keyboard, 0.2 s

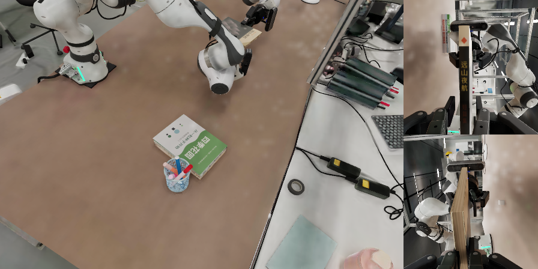R 196 667 1031, 24 2 97, -1 100 -2, 13. L 252 667 1150, -60 0 -80, 0 -100 0, 33. Camera 848, 5 81 58, 100 -7 0

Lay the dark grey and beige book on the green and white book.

R> a5 s7 x13 L> d5 f1 w7 z17
